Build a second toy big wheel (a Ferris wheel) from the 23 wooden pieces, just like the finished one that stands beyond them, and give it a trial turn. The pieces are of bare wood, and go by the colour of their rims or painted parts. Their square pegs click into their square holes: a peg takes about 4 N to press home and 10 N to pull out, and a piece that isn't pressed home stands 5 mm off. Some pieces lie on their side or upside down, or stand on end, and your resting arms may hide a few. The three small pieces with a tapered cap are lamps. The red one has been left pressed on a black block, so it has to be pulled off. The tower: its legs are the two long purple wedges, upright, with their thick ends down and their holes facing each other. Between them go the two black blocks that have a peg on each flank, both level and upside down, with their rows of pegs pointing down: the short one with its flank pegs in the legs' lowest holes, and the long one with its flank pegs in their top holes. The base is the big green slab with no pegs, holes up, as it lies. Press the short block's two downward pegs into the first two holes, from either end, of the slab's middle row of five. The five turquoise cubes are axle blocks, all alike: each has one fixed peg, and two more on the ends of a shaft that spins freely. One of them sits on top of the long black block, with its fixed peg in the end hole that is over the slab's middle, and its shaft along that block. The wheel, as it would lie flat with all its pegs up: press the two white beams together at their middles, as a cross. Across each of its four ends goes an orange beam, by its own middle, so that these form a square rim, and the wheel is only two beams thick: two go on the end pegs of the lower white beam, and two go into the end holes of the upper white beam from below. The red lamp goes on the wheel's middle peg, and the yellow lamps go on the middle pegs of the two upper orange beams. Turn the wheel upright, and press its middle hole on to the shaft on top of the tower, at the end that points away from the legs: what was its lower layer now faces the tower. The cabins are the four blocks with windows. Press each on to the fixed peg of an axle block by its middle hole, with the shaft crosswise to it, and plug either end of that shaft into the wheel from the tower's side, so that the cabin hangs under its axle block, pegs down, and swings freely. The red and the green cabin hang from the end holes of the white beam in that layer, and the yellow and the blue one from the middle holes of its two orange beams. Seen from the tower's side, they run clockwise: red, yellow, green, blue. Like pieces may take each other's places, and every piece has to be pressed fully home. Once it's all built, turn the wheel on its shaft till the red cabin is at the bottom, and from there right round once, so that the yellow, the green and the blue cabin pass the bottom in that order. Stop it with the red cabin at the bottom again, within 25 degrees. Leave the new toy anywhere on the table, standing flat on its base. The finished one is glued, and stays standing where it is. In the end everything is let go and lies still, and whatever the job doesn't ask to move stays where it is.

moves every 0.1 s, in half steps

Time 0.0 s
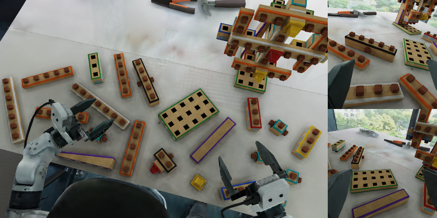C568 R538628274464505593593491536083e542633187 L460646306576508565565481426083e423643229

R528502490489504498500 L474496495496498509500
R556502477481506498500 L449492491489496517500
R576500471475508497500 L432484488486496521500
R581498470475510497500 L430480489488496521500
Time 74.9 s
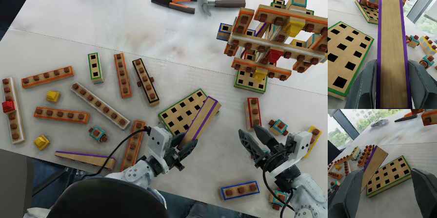C568 R546636289448514584576553538056e553637213 L516651289576515563562454436031e441651239

R437500510497474544500 L464456512495494452490
R437500510497474544500 L462456513495494452490
R437498510497474542500 L459462511494494454490
R439498510497474542500 L459466511492494455490
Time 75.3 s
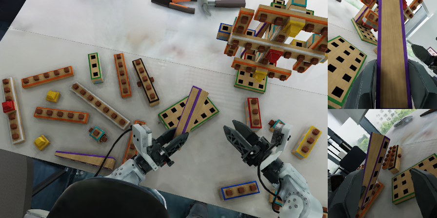C568 R537636291436501577557568546056e551640217 L511644291576497565550438439031e438651234

R438498508497474542500 L459466511492494457490
R436498508497474542500 L459466511492494455490
R437496510499472541500 L461464509494494454490
R437496510499472541500 L461466509492494455490
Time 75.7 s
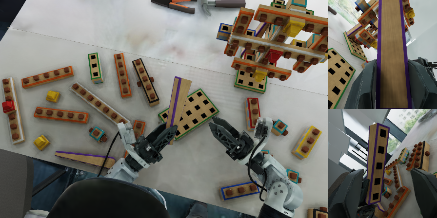C568 R525635293427482565528580553056e547642224 L503637293569477568530423444031e438651230

R439496510499472541500 L461468509492494455490
R443496509498476537500 L474482504494498471490
R450496507499478531500 L486496501497500486490
R458498505499482525500 L496504499
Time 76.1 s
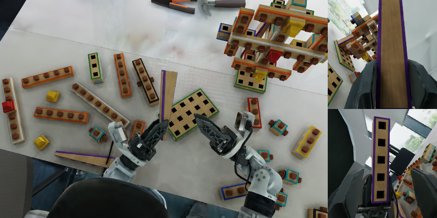C568 R517634295424468557505584554056e543644229 L499633294563467570518418446031e439651228

R472498504500488516500 L498508498
R474500504499490513500 L499508496
R474498504501490512500 L501506496
R474496504501490512500 L501506496
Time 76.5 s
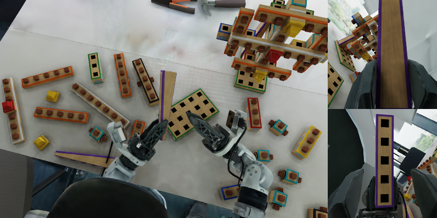C568 R513634295425460553493584554056e541644232 L499633294563468570518418446031e438651228

R476498503501490512500 L502504498
R476496503501490512500
R474496504501490512500
R478496503500490508500
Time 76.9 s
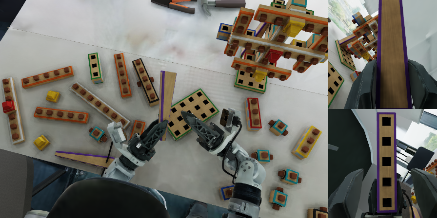C568 R510634296426455550484583553056e539644233 L499634294563468570518418446031e438651228

R484498500501492504500
R487498499
R489498498
R490498500
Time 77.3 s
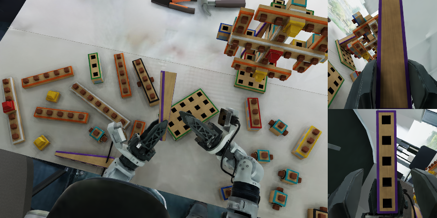C568 R510634296426454549483583553056e539644234 L499634294563468570518418446031e438651228

R490498500
R494498499
R496498499
hold
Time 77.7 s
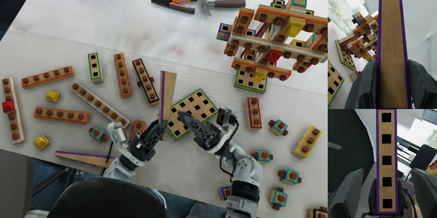C568 R509634296425454548482583553056e538644235 L499634294563468570518418446031e438651228

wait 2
R487486513
R471472525
R465466528
R469468525
